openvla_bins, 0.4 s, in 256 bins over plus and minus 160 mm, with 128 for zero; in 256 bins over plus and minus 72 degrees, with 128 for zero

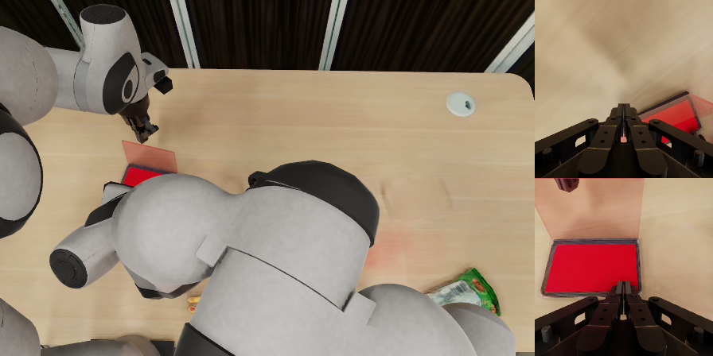R -257 57 915, 14 -25 96, 97 22 -8, 1. L -293 -100 929, -8 51 85, 75 59 -29, 1. Camera 900, 0 -37 -93

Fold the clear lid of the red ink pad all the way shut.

128 128 128 128 128 128 1 122 145 112 128 128 128 0
